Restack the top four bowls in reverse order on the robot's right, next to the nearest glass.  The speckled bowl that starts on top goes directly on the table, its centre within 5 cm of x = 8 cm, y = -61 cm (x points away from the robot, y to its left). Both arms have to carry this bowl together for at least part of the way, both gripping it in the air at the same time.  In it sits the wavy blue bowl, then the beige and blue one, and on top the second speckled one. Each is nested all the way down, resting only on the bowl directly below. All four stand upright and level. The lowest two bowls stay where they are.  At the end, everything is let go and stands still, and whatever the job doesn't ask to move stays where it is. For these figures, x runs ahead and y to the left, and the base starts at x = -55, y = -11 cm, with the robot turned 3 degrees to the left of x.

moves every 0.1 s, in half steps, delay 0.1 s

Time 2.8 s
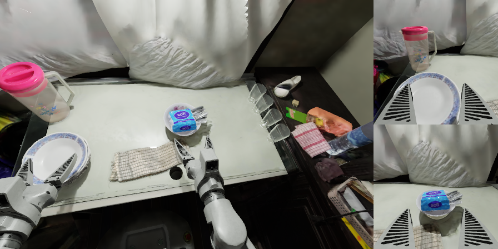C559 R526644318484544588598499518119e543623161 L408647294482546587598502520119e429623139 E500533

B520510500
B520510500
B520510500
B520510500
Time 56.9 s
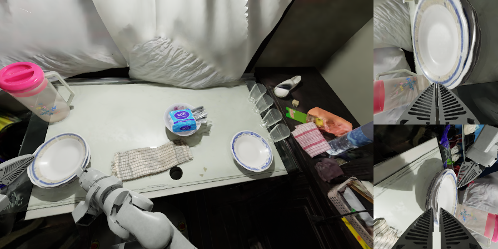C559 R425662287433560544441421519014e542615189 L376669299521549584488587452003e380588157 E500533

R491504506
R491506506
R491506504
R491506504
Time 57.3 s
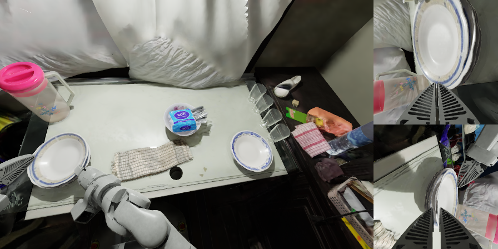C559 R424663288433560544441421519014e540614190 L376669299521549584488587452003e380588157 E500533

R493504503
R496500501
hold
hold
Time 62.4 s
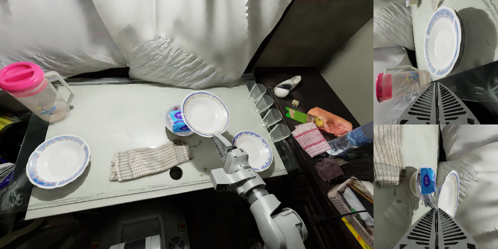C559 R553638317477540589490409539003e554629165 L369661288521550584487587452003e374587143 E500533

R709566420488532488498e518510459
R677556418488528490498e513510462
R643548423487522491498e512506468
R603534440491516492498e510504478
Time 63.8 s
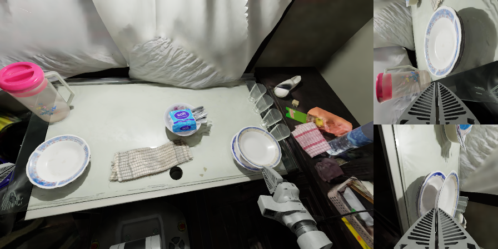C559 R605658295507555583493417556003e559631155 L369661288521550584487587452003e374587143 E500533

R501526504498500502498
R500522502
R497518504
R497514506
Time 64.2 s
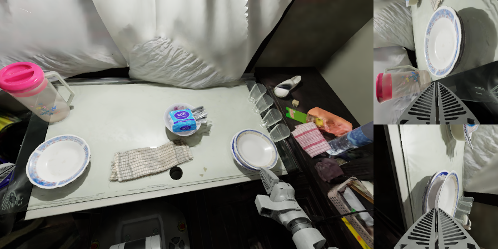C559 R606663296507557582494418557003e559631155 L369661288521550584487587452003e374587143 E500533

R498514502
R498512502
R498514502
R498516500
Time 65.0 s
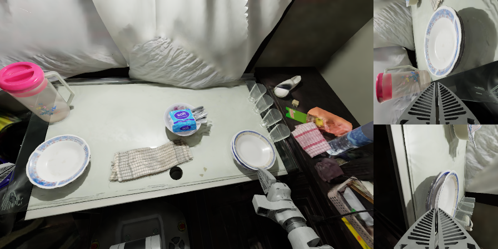C559 R606667296507556582494418557003e559631155 L369661288521550584488587452003e374587143 E500533

hold
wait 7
R500500500498500500514 L511504516
R500500500498500500513 L521508530
R501496496500500500510 L529518540
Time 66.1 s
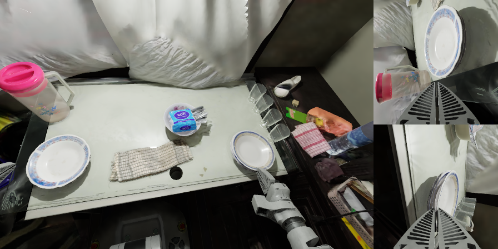C559 R605668296507557582494418557009e558631155 L370661290522550584488587452003e375587145 E500533

R501494492 L526524544
R500488478 L522530537
R500482465 L517528528
R499474461 L513524517
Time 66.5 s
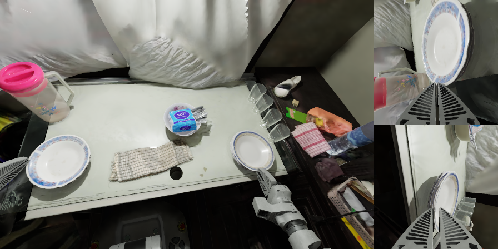C559 R605666293507557582493418557014e558631153 L374667296521550584488587452003e378589152 E500533

R499470461 L510518510
R500468467 L507512503
R499470475 L506508501
R499474482 L504506499
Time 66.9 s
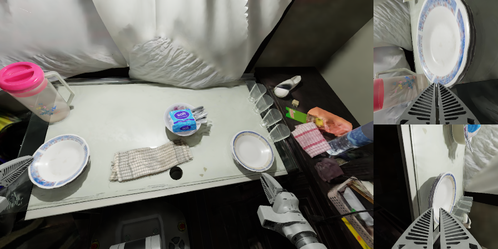C559 R605660287507557582493418557014e558632148 L375670298521549585489587452003e380589156 E500533

R500484488 L504506499
R502486490 L504506499
R500486490 L504506499
R501484492 L504506499
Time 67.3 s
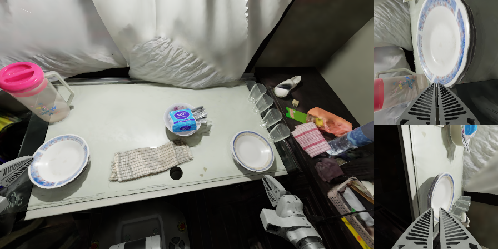C559 R605657285507557582493418557014e558632147 L375670298521549585489587452003e380588156 E500533

R501486492 L504506499
R501486492 L504504499
R501486492
R501488492
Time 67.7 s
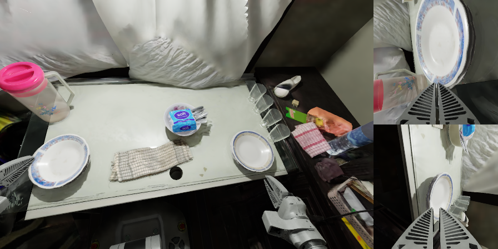C559 R605655283507557582493418557014e558632147 L375670298521549584488587452003e380588156 E500533

R501492494 L498504498
R501496496 L498504498
L498504498
L498504498
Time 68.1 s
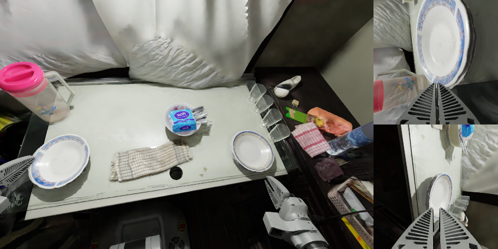C559 R605654283507557582493418557014e558632146 L376670298522549584488587452003e380588156 E500533

L498504498
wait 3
R491498506e498500502
R463492523504494503500e494500509
R424486547505486505500e492498519
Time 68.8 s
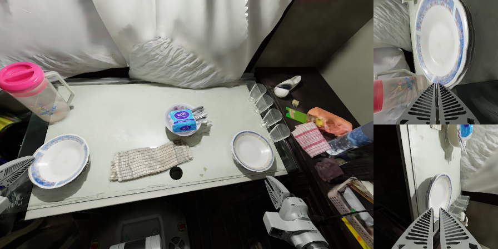C559 R604654283506557582494418557014e558632147 L375670298521549584488587452003e380588156 E500533

R383476571509480508500e490496531
R345464585510474510500e487496538
R318454588512470512500e485492546
R294446587512468512500e484490552
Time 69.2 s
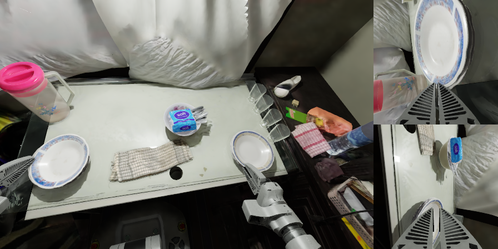C559 R577650296489553584490415552014e555632152 L375670298521549584488587452003e380589156 E500533

R271442579512464510500e484488554
R258440562510460510500e483486558
R252442542509460508500e483482558
R252446522509460506500e485482556
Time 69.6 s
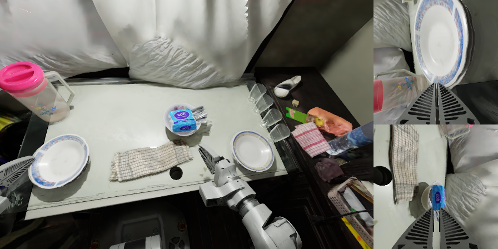C559 R528641309462546581484411543014e552630162 L375670298521549584488587452003e380589156 E500533

R260458501508460501500e488480555
R273474483505460497500e488478555
R291488466503462494500e490476553
R315504457503466493500e495478548
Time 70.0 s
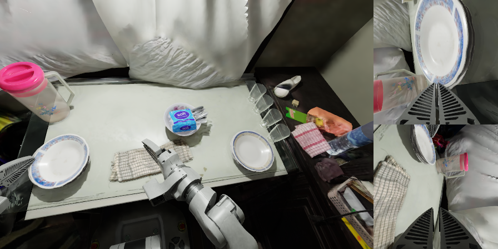C559 R477636305440543567473410534014e549626171 L375670298521549584488587452003e380589156 E500533

R343520450502470488500e498478544
R372534447501472486500e500478541
R398544450501476486500e501478539
R423552457501480484500e504480533
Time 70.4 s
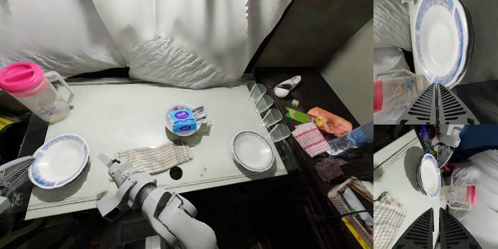C559 R444644292430549551459413527014e548623178 L376670298521549584488587452003e380589156 E500533

R446552463501484484500e505482529
R464546473501488486500e505484525
R479540482502492488500e506486522
R490530490502494490500e505488515
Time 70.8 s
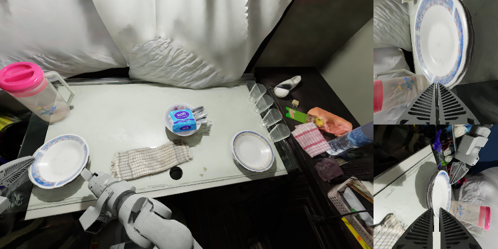C559 R433656282430557543447418522014e549620183 L376670298521549584488587452003e380589156 E500533

R496516497501496494500e504492511
R499504504e501496506
R501500504
hold
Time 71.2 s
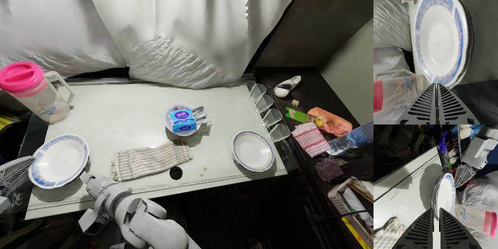C559 R432659281431559542444420521014e549619185 L376670298521549584488587452003e380589156 E500533

hold
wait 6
R486508510
R474516517501500496500
R477508514
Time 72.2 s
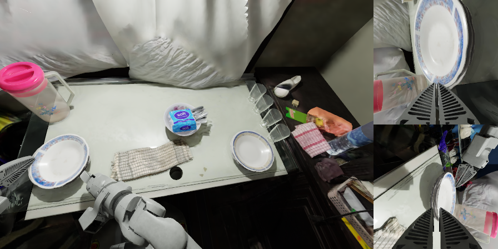C559 R431660282431559542444420521014e548618185 L375670298521549584488587452003e380589156 E500533

R477504512
R480512510
R480512508
R484508509
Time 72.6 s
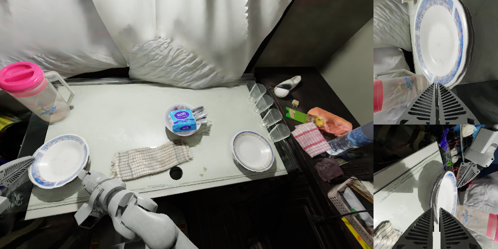C559 R427663285432560542443421521014e543616187 L375670298521549584488587452003e380589156 E500533

R487506506
R489504504
R489504504
R489506504
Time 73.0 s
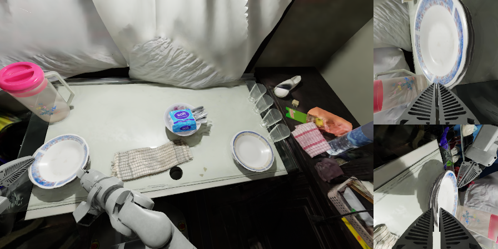C559 R425665286432560542443421521014e540615188 L375670298521549584488587452003e380589156 E500533

R489506504
R491504504
R493500503
hold
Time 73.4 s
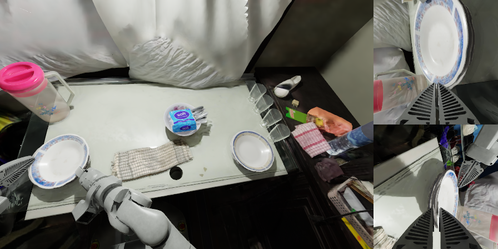C559 R423666287432560542443421521014e539614189 L375670298521549584488587452003e380589156 E500533

hold
hold
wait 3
R500498498500500500486 L496490497
R500494498500500500486 L493482495
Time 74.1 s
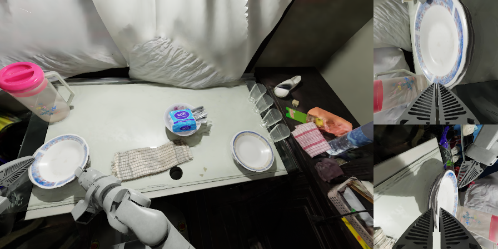C559 R423666287432560542443421521008e538614189 L376670298522550584487587452003e380588156 E500533

R500486500 L482472486
R502478500 L478468477
R506464501500502502500 L475468469
R506456499499504506498 L477474463
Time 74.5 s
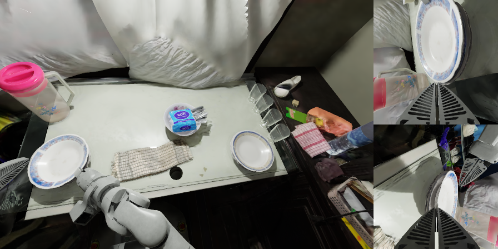C559 R423663287432560542442421520003e539614189 L373666295522550584487587452003e378588151 E500533

R509458494499506508498 L478482465
R510468490499506508498 L483488472
R510474490499504508498 L488488479
R508488491499502506498 L494488489
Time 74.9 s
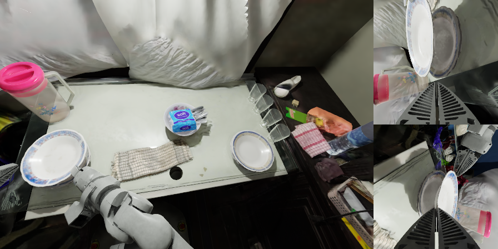C559 R424654286430557544446418521003e542616188 L369664288521550584487586451003e375588144 E500533

R510492492499504506498 L496490497
R510490492499504508498 L498488502
R510490492499504508498 L497488504
R510492492499504506498 L499488504
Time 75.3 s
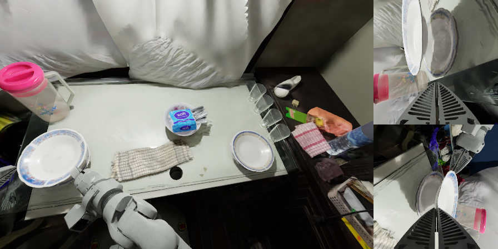C559 R425652284429554545450416521003e544618185 L369664287521551584487586451003e374588143 E500533

R508492491499504506498 L499488504
R509492494499504506498 L499488504
R509492496499504506498 L499488504
R507494497499504506498 L499488504
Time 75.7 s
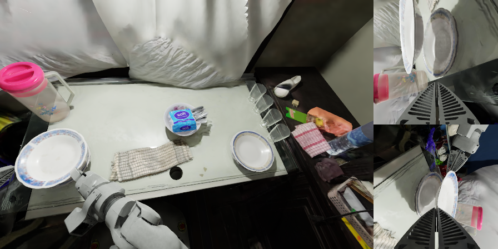C559 R426650283428551547453414522003e546620183 L369664287521551584487586451003e374588143 E500533

R505498497 L499488504
R504500499 L499488504
R504500501 L499488504
R504500503 L500490502
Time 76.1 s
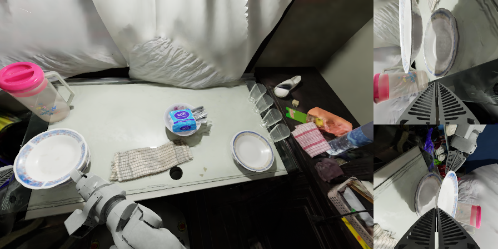C559 R426649282427550547455414522003e547621182 L369664287521550584487586451003e374588143 E500533

R504500503 L500494502
hold
hold
R505496505e500500498
R515484515499504504498e501502496
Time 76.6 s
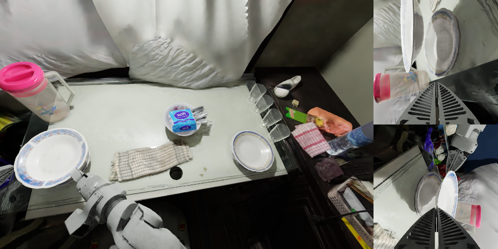C559 R427649283428550548455413523003e547621181 L369663287521550584487587452003e374588143 E500533

R529472528501508506498e500504492
R543460541502512509498e498508487
R565454555502514511498e497508485
R590452564502518513498e497510481
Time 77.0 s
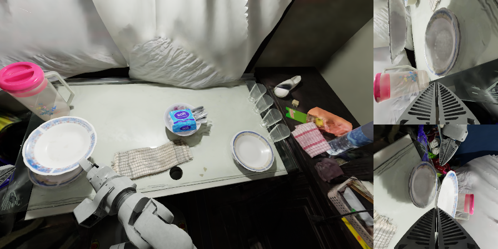C559 R435641292429545554462411525003e547622180 L369663287521550584487587452003e374588143 E500533

R615458569502522513498e500512478
R641468570500526510498e503514474
R670480569500530508498e505514472
R698492562499534508498e510516467
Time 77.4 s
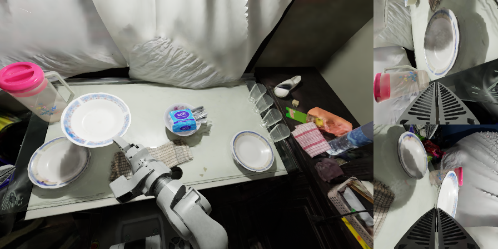C559 R463631309437538567475408529003e548624176 L369663287521550584487587452003e374588143 E500533

R721512550497536506498e513518464
R740528534498538502498e515518462
R753544509496538499498e516518458
R759556486493538497498e518516457
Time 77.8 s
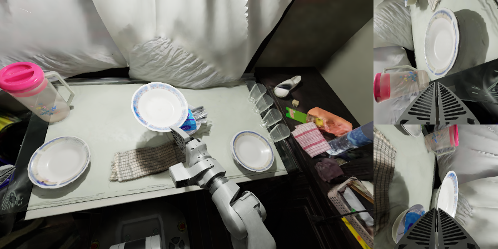C559 R513631320457536583488407534003e551627170 L369663287521550584487587452003e374588143 E500533

R755562463491538494498e521516455
R745564445489536492498e521514455
R727564429488534490498e521512455
R702560421490530490498e518510457
